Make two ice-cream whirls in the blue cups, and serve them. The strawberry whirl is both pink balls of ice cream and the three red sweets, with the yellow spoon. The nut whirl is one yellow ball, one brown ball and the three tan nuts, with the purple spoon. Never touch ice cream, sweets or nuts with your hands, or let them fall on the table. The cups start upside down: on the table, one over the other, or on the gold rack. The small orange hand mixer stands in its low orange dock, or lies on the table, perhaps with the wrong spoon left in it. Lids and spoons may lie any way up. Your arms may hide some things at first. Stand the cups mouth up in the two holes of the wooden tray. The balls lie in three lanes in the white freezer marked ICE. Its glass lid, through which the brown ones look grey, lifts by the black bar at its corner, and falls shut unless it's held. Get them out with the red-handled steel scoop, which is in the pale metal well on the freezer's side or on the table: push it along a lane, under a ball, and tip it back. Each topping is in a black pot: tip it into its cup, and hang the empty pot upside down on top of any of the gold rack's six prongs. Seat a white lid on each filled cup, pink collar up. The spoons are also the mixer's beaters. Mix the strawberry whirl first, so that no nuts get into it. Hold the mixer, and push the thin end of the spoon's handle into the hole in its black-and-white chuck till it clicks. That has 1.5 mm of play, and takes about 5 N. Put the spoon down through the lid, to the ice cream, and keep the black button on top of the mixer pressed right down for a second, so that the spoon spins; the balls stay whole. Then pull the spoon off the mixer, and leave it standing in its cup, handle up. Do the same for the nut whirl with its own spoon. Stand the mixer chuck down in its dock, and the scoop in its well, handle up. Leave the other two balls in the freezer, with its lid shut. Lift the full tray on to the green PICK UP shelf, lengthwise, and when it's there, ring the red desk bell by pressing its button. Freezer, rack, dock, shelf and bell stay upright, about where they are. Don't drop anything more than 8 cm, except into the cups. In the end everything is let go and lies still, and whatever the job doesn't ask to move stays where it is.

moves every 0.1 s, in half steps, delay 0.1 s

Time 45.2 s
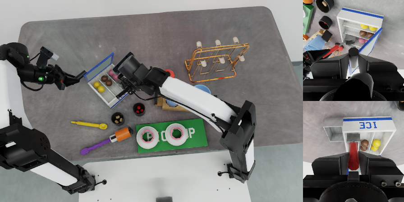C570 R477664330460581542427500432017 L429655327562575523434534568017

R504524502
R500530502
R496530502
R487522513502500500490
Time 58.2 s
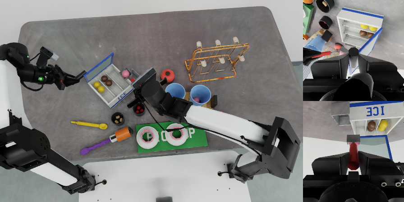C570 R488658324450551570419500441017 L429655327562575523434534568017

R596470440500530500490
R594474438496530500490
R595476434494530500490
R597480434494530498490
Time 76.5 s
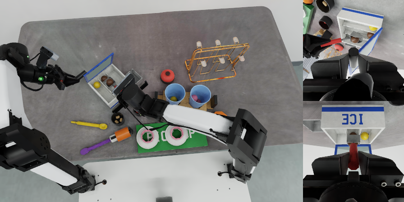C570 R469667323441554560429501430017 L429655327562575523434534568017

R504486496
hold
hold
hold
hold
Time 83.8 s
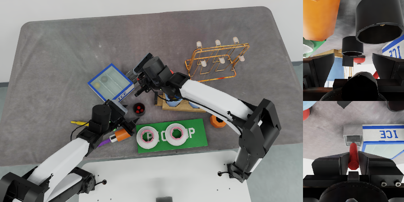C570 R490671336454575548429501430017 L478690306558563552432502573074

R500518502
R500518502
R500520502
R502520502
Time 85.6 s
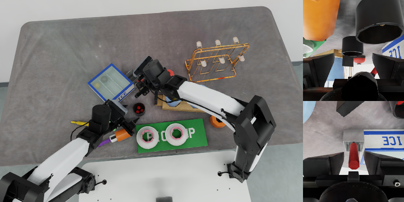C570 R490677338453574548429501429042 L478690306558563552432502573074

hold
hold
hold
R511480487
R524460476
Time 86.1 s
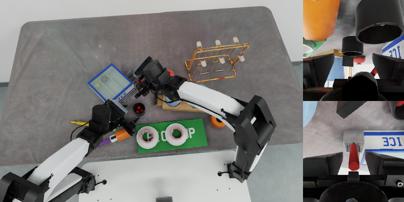C570 R490677337453575547430501429044 L478690306558563552432502573074

R550444473
R572442477
R601448495 L510508507491498507500
R614452508 L519514515485496517500
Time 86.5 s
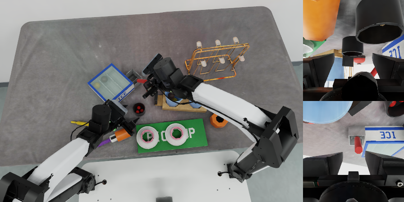C570 R500665334452573549429501429044 L479690307557564551432502573074

R619456516 L521524521485494517500
R617456514496496496500 L519534521489494513500
R617458512496496496500 L517538519493496508500
R615454512498496498500 L518532523
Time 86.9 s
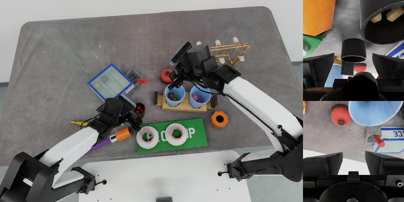C570 R523655338454574549428501430044 L483695310551573546431503572074

R613450512 L511514519504498500464
R613450512498494500500 L505500512504498500464
R611452511498494500500 L500496506504498500478
R612452510498494500500 L498500504502498500486
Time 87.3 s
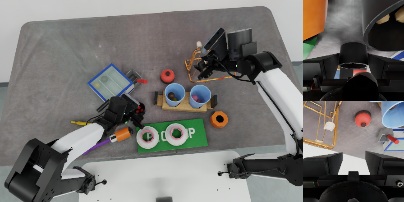C570 R547645342454574549428502431044 L485698312550573546430502572054

R604456507496494500500 L498500502502498500486
R596462506496494500500 L498500502502498500486
R568472501496494502500 L498476502
R546482497496494502500 L500450502
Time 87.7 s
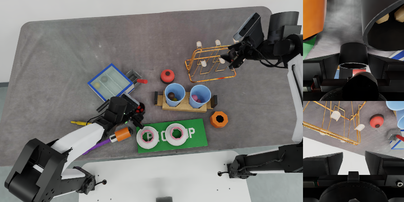C570 R567636346455574550428502431044 L485697312549573547430502571054

R518492493498494502500 L512418507500502502490
R504498494 L522406507500504506490
R494498494 L535400512499506508490
R494498496 L545402517499510510490
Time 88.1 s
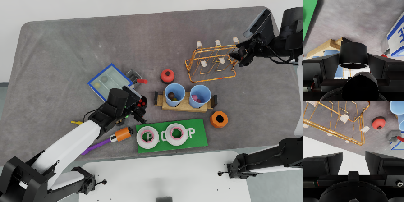C570 R572634346455575548429503430044 L489680315550572548431499573054

R496498496 L565418524501522514490
R496498496 L580436527503532518490
R496500496 L596464527503544518490
L607478525505550518490
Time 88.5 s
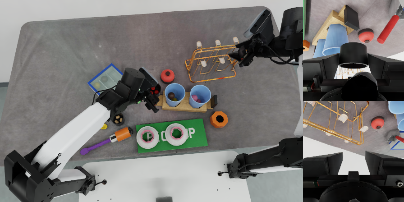C570 R572634345454575548430502429044 L504663322552574543443493582054

L615496520507556517490
L619506516507560515490
L611508517505558514490
L603506519505556514490
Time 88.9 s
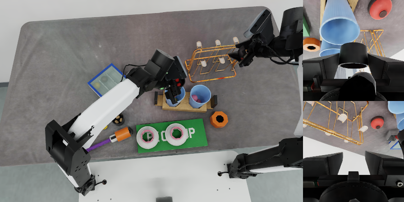C570 R571634345453574548430501429044 L527661329557577528475484596054

L577506511503544512490
L554510502501534512490
L524510496497520508490
L507510490496510506490
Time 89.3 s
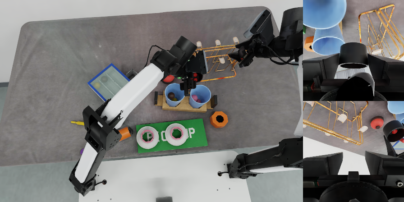C570 R571634345453574548430501429044 L542661333558580517500479598054

L499508492496504502490
L500508496
L500506496
hold
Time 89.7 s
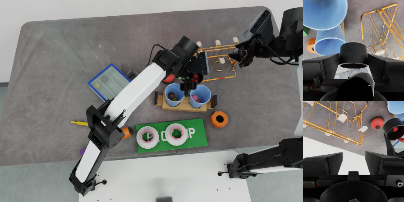C570 R571634345453574548430501429044 L543662332557581515503480598054

hold
hold
hold
hold
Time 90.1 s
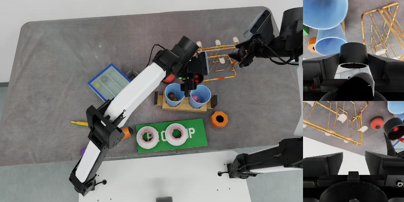C570 R571634345453574548430501429044 L543662332557581514503481598054

L500502498513500511490
L500500496527500520490
L502496496542500529490
L504490500552500534490
L502490504558498536490
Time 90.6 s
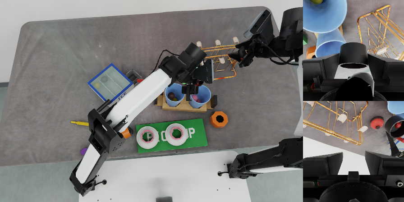C570 R571634345453574548430501429044 L543662330546584527508465593054

L498490506558498536490
L497488508558496536490
L499486508558496534490
L500488504558496534490
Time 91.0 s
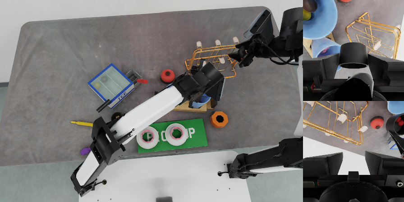C570 R571634345453574548430501429044 L544662329527579555521439576054

L500486502558496532490
L500484504556496532490
L500482504556496532490
L504482504556498530490
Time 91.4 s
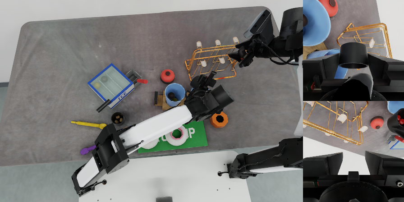C570 R571634345453574548430501429044 L545662328512560579538424552054

L508484505558498530490
L506480500554496528490
L500480496550494527490
L496482494544494525490
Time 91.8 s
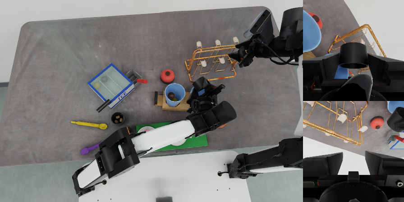C570 R571634345453574548430501429044 L547661327505533594555420525054

L496482494543494523490
L496482494539494521490
L497482492535494518490
L497482492531494518490
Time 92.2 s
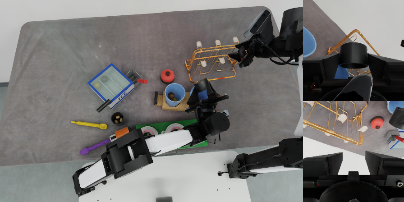C570 R571634345453574548430501429044 L548659325501509600567426506054

L497486490529494518490
L494490494517494511490
L492494495508494505490
L492492499
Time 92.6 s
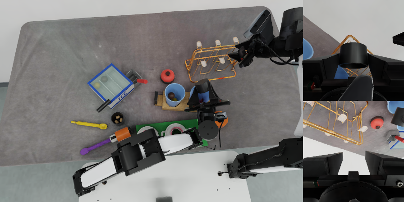C570 R571634345453574548430501429044 L549658324500494600574433496054

L494500500
L494504500
L494504500
L496502498
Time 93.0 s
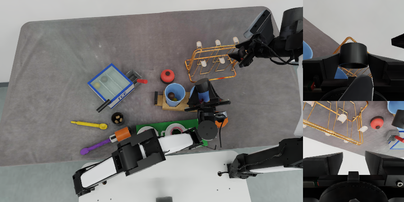C570 R571634345453574548430501429044 L548657324499493600574433496054

hold
hold
hold
hold
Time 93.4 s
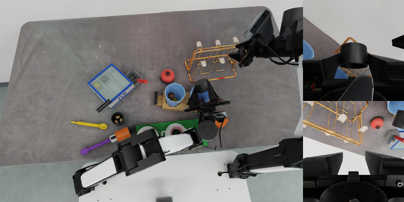C570 R571634345453574548430501429044 L548657324498493600574432497054

R485508485488500501535 L498486500
R468516470478498503535 L496470500500502502490
R441530446460498503521 L482482497497506514490
R427540429450498505500 L468500496494512526490
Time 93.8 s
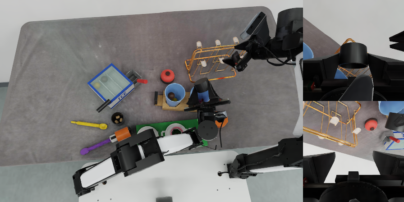C570 R567636342451578540431493428077 L547655323499494600575434497054

R419546418442498504500 L468520498494512528490
R421546417442500504500 L472522500496510524490
R436538432452500501500 L486512501499506514490
R451526447462500501500 L496498502500504506490
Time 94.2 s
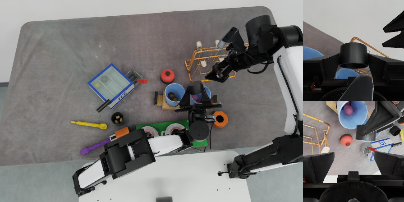C570 R552644328448585511433467433079 L542659322505498600584446494054

R474514470478500501500 L500492502
R491506487490502501500 L500492500
R498502496 L500494500
L500494502
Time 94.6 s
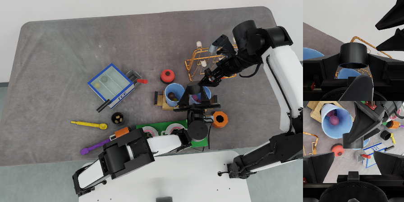C570 R547647323448585500433459439079 L541659322506498600585447493054

L500496502
hold
hold
hold
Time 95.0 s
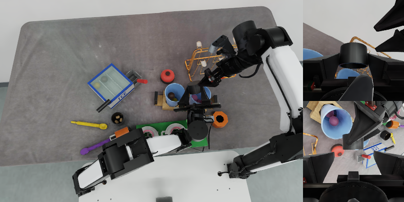C570 R547647323448585500432458439079 L542659322507498600585447493054

R490514499
R480530501
R478536503
R480530505
R484524505
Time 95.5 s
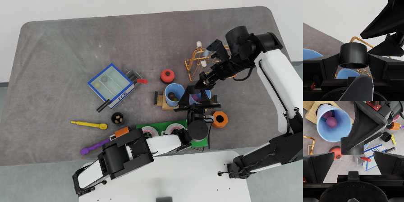C570 R544653323447585499433458439079 L542659322507498600585447493054

R490516503
R494514504
R494514504
R494514504
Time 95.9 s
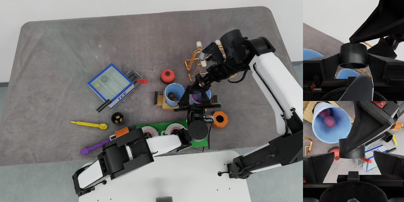C570 R541656323447585499433458439079 L542658322507498600585447493054

R494514504
R494516502
R494514502
R498508504500500498460
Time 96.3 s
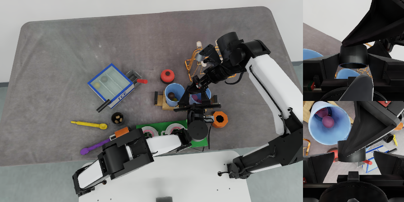C570 R540658323447585499433457439079 L542658322507498600585447493054

R502504504500500498460
R504504502500502498473
R500500500498500500485
R500500500498500500485
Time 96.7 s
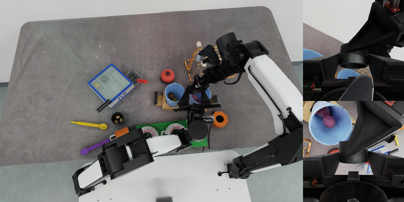C570 R540659323447585500433458439054 L541658322507498600585447493054

R500500498498500500485
hold
hold
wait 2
L500500500500500500520
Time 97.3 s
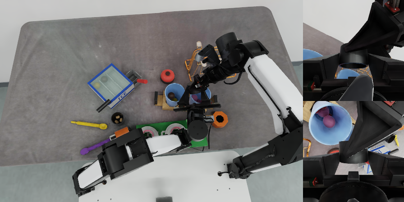C570 R540659323447585500433458439054 L541658323507498600585447493054

L500500500500500500520
L500500500500500500514
R500500504
R500500504
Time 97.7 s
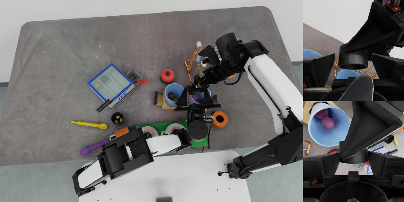C570 R540659322447585498433457440054 L542658322507498600585447492072

R500500504
hold
L496502474
L494502447
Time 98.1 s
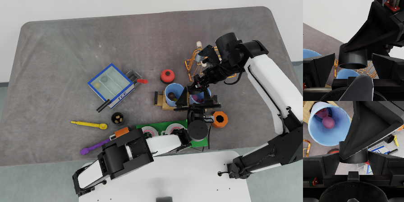C570 R540659323447585499433458439054 L541659322507498600585447493072

L487494425497498492500
L479484418495500484500
L457468453488498463500
L443456488482496447500
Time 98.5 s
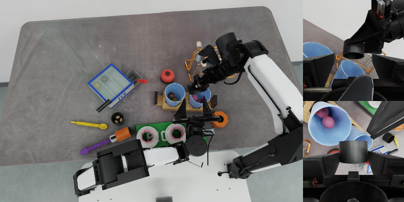C570 R540659323447585499433458439054 L539657309508500600581442493072

R515488513508504501490 L439466508476492436500
R530476526516508503490 L445488506474492436500
R555468550530514506490 L448518499476486440500
R570464565539516511490 L450528495478480440500
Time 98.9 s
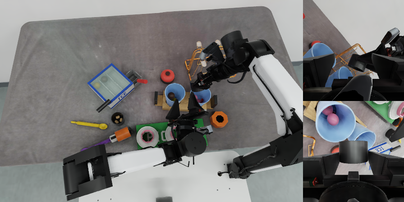C570 R544656326446584507431461440054 L527650309505511599554416506072

R583474574545518511490 L446534492482474443500
R587480576549518511490 L440530492486470443500
R593488572551518509490 L439522490494466443500
R598490569554516508490 L437518488500464446500
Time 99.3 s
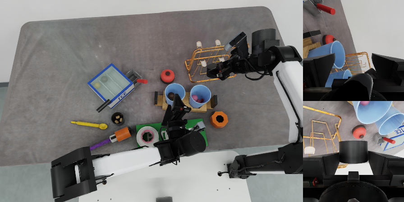C570 R561652339445575537424473441054 L517656308496522597521405523072

R602494561556516504490 L439512486505464448500
R604496557558518502490 L439504486509466449500
R596498559554516504490 L445508488509468453500
R588498562552514505490 L451514489505470456500
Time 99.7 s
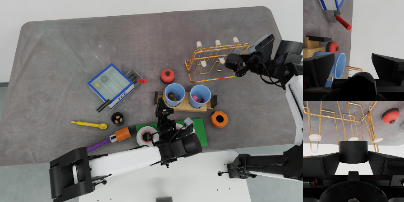C570 R582653349450556566416489446054 L506659305482524595487403522072

R565496550542510505490 L451522487501470454500
R548494537532508504490 L445530486499468450500
R521490519520504503490 L439536486498464442500
R508494507508502503490 L437540484496460438500
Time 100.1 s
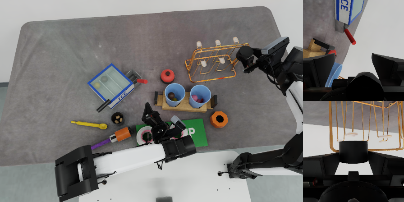C570 R594654357455538581413499451054 L496664303472531591456412517072

L433542481494458435500
L433542481496458436500
L435542482496458436500
L437542484496460436500
